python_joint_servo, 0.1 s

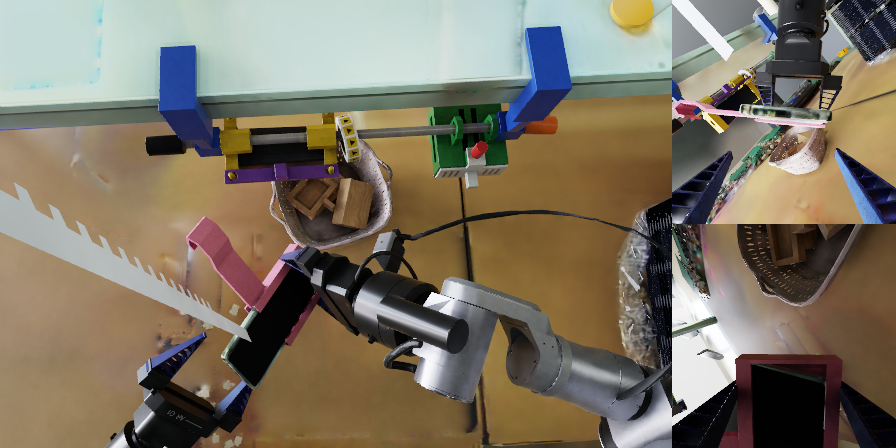R joints -44 -43 48 -123 -47 57 28, 353 53 175, 37 62 -70, -55 -46 -70, 94. L joints -21 72 -99 -110 -120 76 -19, 239 154 193, 70 -69 16, -46 -61 -65, 102. Camera 253 2 924, 24 0 -97, 0 -100 0
right.servo_j([-0.776, -0.757, 0.836, -2.151, -0.819, 0.992, 0.489])
right.gripper.move(0.094)
left.servo_j([-0.372, 1.261, -1.721, -1.915, -2.093, 1.332, -0.328])
left.gripper.move(0.102)

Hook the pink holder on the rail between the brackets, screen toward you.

right.servo_j([-0.643, -0.743, 0.789, -2.288, -0.557, 1.075, 0.611])
right.gripper.move(0.053)
left.gripper.move(0.103)
